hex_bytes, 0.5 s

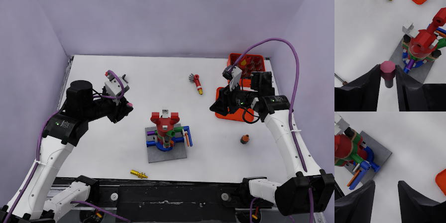R 184 719 456, -71 54 46, 66 26 71, 32. L -131 662 416, 70 41 59, 64 2 -77, 20. Camera 965, 0 86 51, 100 0 0

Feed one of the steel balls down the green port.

7C5A347D154D728B84A2087C5A474BA568DA53CFFF
